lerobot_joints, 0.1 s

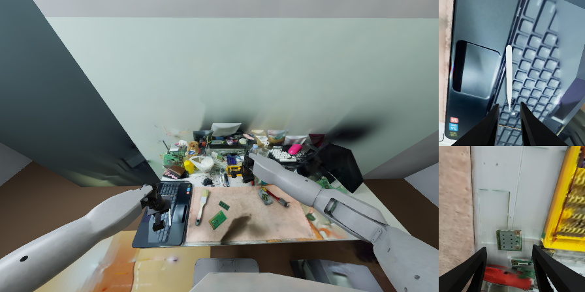R joints -42 -32 67 79 30 -32 74, 580 -119 30, 1 1 -100, 99 17 1, 51. L joints -2 69 -31 -117 -46 -32 70, 356 342 98, -1 -1 -100, -31 95 0, 24. Torso joints -205. Base. Camera 157 59 801, 69 0 -72, 0 -100 0
{"right_j1.pos": -42.1, "right_j2.pos": -31.9, "right_j3.pos": 66.8, "right_j4.pos": 78.5, "right_j5.pos": 30.1, "right_j6.pos": -31.8, "right_j7.pos": 74.4, "right_grip.pos": 57, "left_j1.pos": -1.5, "left_j2.pos": 69.0, "left_j3.pos": -31.5, "left_j4.pos": -117.5, "left_j5.pos": -45.9, "left_j6.pos": -31.7, "left_j7.pos": 69.9, "left_grip.pos": 26, "t1.pos": -205.0, "forward.pos": 0.0, "left.pos": 0.0, "turn_left.pos": 0.0}

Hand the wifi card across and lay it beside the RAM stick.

{"right_j1.pos": -41.8, "right_j2.pos": -31.8, "right_j3.pos": 67.0, "right_j4.pos": 77.8, "right_j5.pos": 30.1, "right_j6.pos": -31.2, "right_j7.pos": 74.0, "right_grip.pos": 58, "left_j1.pos": -1.5, "left_j2.pos": 69.0, "left_j3.pos": -31.5, "left_j4.pos": -117.5, "left_j5.pos": -45.9, "left_j6.pos": -31.7, "left_j7.pos": 69.9, "left_grip.pos": 26, "t1.pos": -205.0, "forward.pos": 0.0, "left.pos": 0.0, "turn_left.pos": 0.0}
